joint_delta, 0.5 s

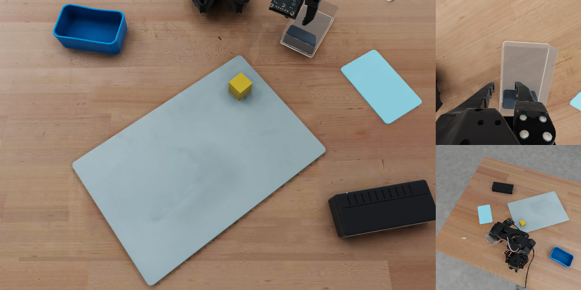R joints -73 -28 61 56 -7, 38 120 26, 1 0 -100, 45 89 0, 22. Camera 407 -8 464, -34 0 -94, 0 100 0

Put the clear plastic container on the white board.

R502511504491507478
